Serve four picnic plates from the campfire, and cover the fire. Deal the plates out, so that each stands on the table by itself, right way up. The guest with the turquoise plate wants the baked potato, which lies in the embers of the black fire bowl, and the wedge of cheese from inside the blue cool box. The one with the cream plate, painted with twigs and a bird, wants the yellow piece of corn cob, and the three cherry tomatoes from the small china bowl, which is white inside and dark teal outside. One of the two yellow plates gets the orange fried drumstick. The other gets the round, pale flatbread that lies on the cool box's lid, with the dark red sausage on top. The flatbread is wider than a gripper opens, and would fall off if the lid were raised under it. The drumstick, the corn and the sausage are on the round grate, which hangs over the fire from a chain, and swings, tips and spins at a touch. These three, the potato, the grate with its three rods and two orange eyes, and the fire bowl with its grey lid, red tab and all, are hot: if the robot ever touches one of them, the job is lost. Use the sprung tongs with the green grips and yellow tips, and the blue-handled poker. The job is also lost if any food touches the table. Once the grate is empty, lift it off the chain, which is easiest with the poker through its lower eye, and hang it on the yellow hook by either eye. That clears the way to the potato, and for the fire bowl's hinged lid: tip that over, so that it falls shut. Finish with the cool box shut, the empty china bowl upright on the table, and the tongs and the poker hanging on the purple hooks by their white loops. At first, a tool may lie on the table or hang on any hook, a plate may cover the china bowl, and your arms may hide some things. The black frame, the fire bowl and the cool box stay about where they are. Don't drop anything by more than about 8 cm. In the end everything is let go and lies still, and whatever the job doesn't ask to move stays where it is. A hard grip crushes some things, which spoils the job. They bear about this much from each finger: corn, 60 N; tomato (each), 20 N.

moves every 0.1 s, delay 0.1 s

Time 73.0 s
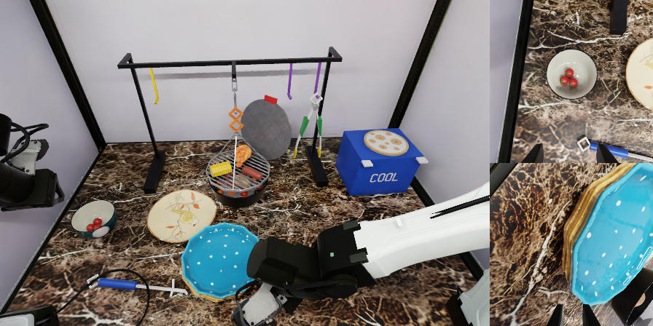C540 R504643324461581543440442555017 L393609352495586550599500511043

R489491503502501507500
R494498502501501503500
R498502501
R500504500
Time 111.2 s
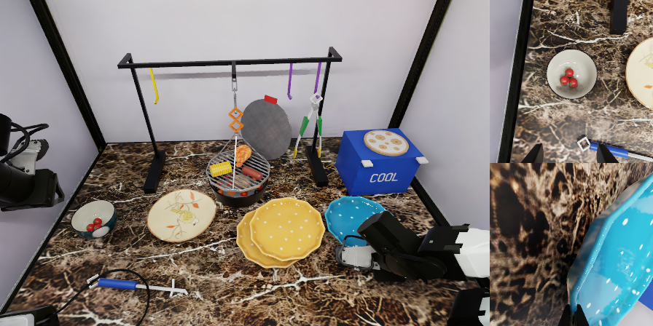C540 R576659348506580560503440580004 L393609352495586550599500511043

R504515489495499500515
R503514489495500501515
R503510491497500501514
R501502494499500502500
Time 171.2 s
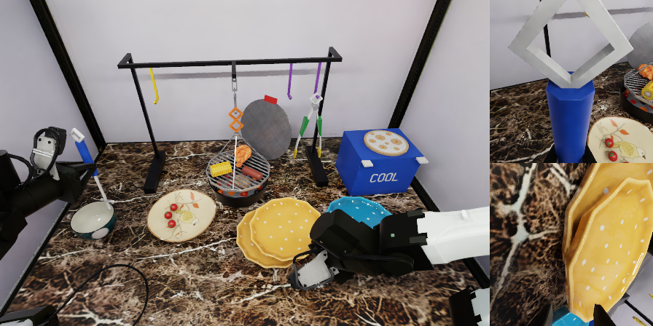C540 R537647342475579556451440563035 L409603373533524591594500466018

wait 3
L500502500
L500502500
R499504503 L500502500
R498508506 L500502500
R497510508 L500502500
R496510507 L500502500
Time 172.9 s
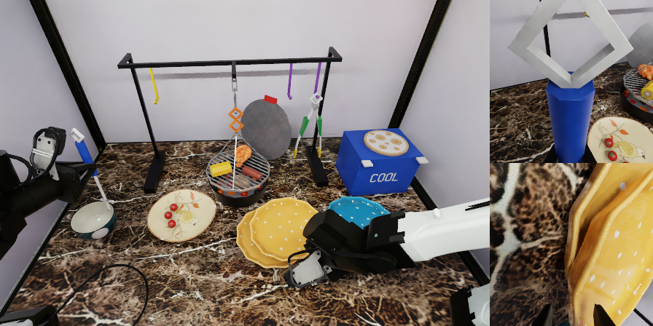C540 R537653346477580555450442564035 L409603373533524591594500466018

R497498500
R498498500
R498499500500499501465
R499499500500499501465
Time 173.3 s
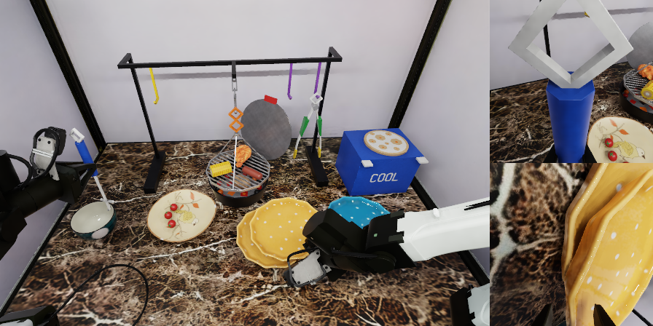C540 R536653346476580555450441563028 L409603373533524591594500466018

R499499500500500500480
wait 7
R493478506504501508497
R487456512508503516497
R489449508506502518497
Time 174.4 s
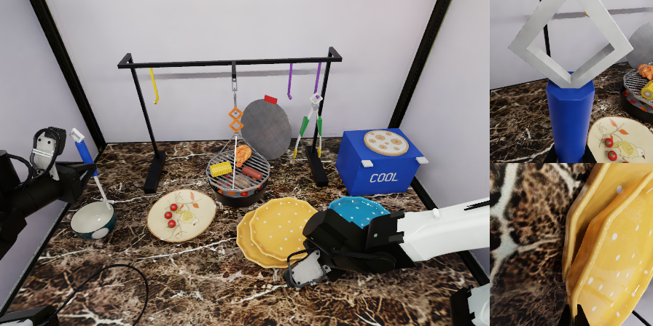C540 R536653346476580555449441563004 L409603373533524591594500466018

R491442506505502520497
R479447500504497519497
R466456493503493517497
R446469486503488514496
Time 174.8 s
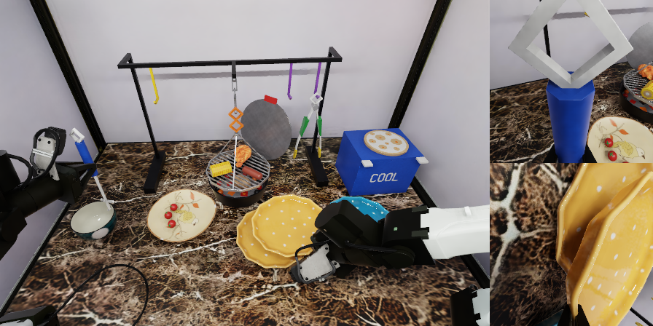C540 R537647344470580552452440564005 L409603373533524591594500466018

R430476481503484513497
R418478479504482513497
R414478480505483515497
R412477480505482516497
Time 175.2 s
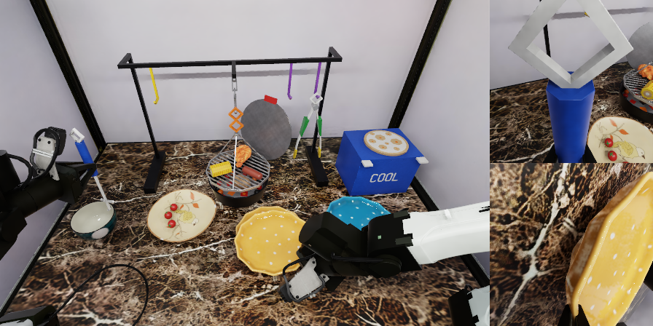C540 R526649336465582544443444559005 L409603373533524591594500466018

R413483474504480513497
R416486472503479512497
R418487471502478511496
R429491475501480511497
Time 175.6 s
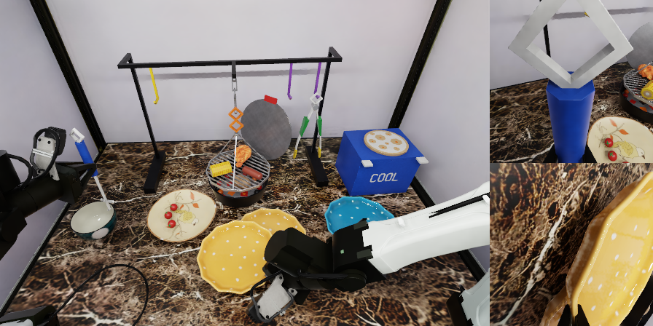C540 R507651329456581539435441548004 L409603373533524591594500466018

R438494478500482511497
R455499484500487511497
R467505488499491510497
R476505492499495509496
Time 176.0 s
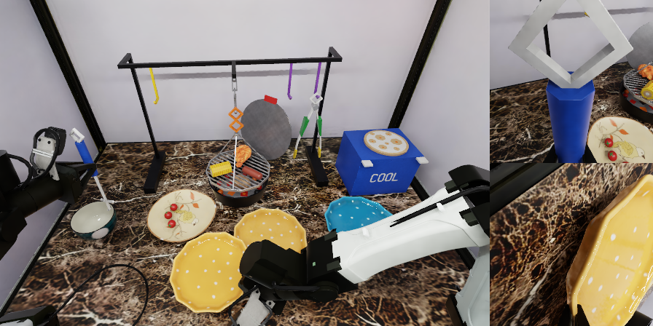C540 R495655324450580532429440537005 L409603373533524591594500466018

R482504495499497508497
R485500497500499508497
R489502497500499507497
R493506497500499505497
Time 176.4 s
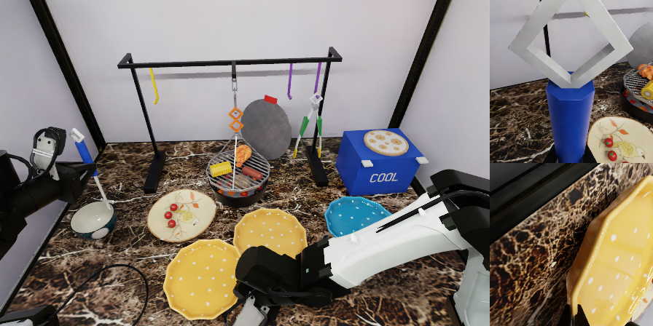C540 R492659322447580529429439537004 L409603373533524591594500466018

R496509496500498502497
R508520493498498495497
R520532490497497489497
R519529491497497489515
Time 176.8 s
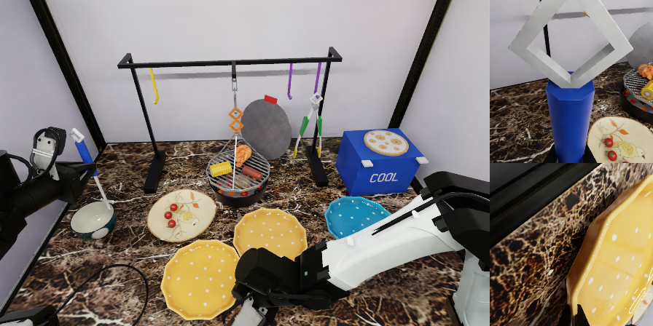C540 R490660322445578529431438537004 L409603373533524591594500466018

R518527491498497490515
R516521492499498492513
R511510493499498496500
R512504493499498497500
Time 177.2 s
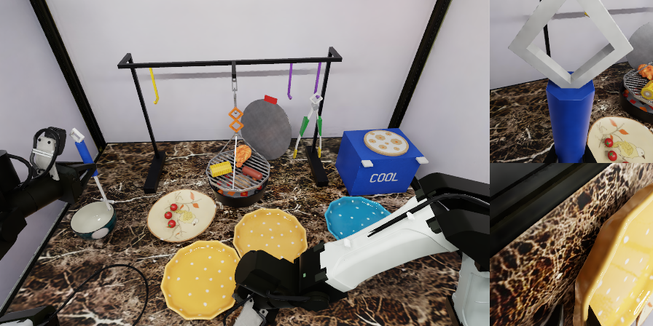C540 R491662322447580529430439537018 L409603373533524591594500466018

R512498491499498498500
R512491491500498500500
R512485490500498501500
R509479490501499502500
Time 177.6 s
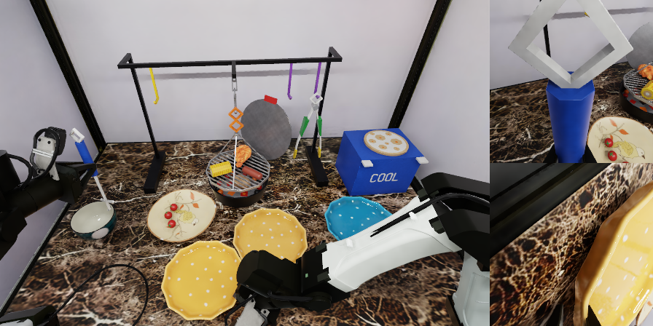C540 R492661322446579529430439537018 L409603373533524591594500466018

R506476491501499503500
R505482493
R506490495
R506496496
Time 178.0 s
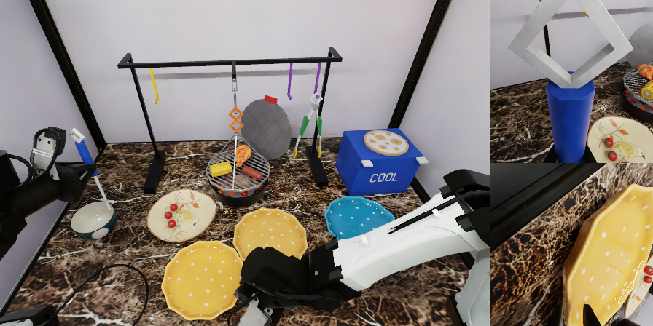C540 R492655320443577529432436536018 L409603373533524591594500466018

R507499496
R506499496
R506498496
R505498496
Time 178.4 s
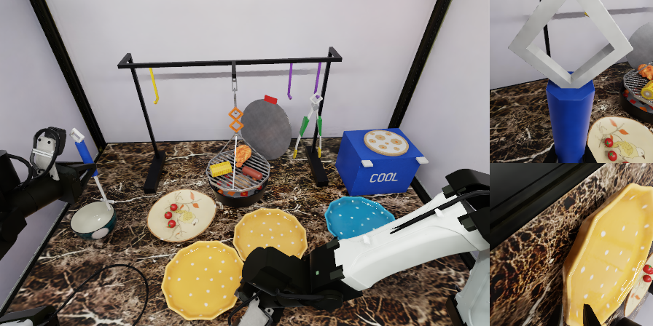C540 R493655320443577529431437535018 L409603373533524591594500466018

R503497498
R501497499
hold
hold
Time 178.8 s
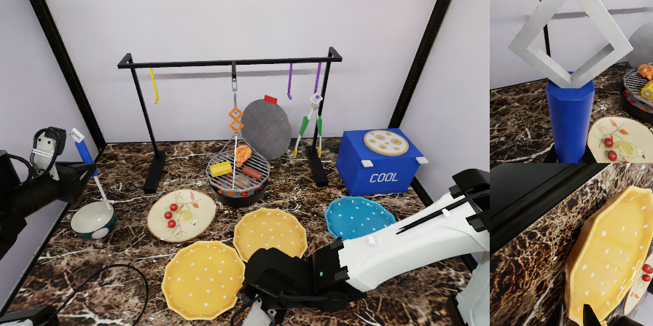C540 R494654319443577529431436535018 L409603373533524591594500466018

hold
hold
hold
R498504503500502500512
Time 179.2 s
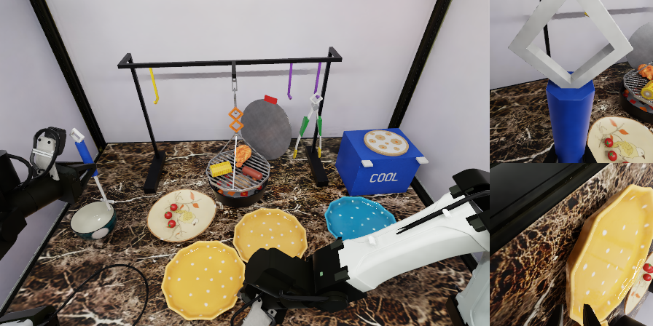C540 R494654319444577529431437536018 L409603373533524591594500466018

R497506507500504500512
R494509508500504500508
R493511508500504500500
R491513508
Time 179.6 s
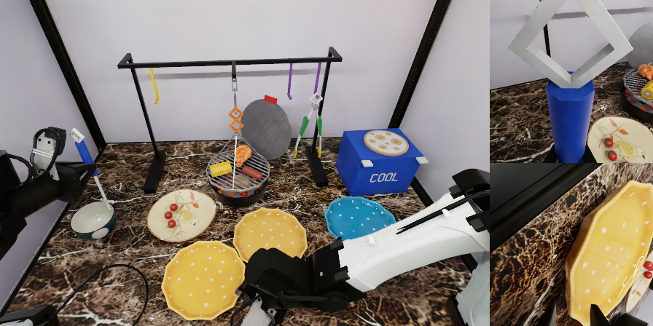C540 R494655320444577530432437537029 L409603373533524591594500466018

R490510508
R487506509500502502500
R484504509501501503500
R483505510501501504500
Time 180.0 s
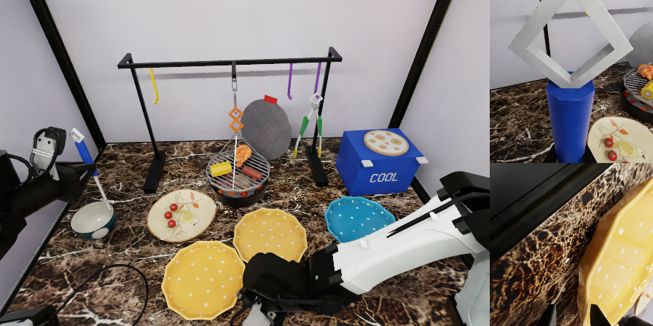C540 R495659320447579530431439538029 L409603373533524591594500466018

R482503509501501504500
R483499508501501504500
R485497508501501504500
R486497508501501504500
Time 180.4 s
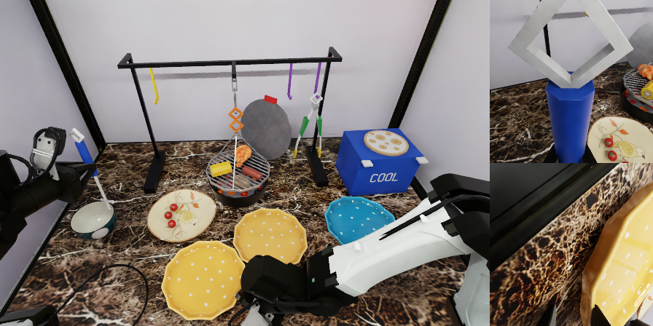C540 R494660320447579530431439538029 L409603373533524591594500466018

R486497508501501504500
R486497508501501504471
R487497507500501503471
R491497504500500502483
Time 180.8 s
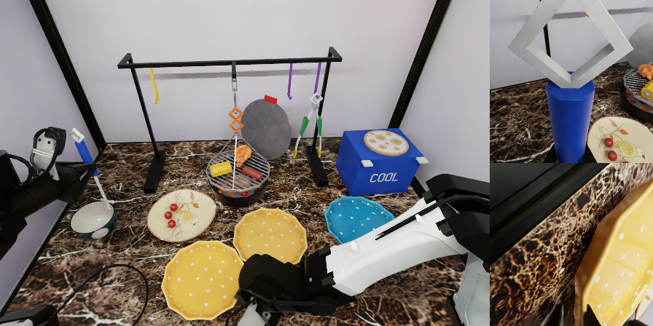C540 R492660321445577531433437538011 L409603373533524591594500466018

R498502500
R500502500
hold
hold
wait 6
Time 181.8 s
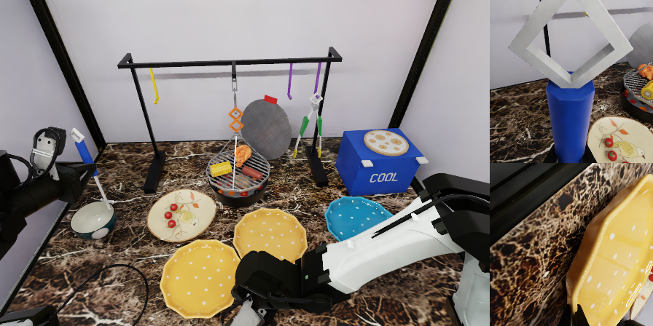C540 R490659322444577532434436538004 L409603373533524591594500466018

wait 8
R490482503502501506497
R479463506504502513497
R479463503503502511497
R480464500502501510497
R478466496502501508497
R477469493502501508497
R476474492502501508497
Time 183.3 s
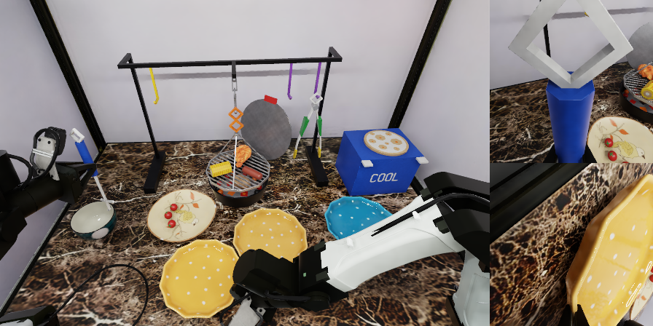C540 R490658322446578531432438539004 L409603373533524591594500466018

R476479490502501508497
R480484491502500508497
R485488493502500507497
R491493494502500505497
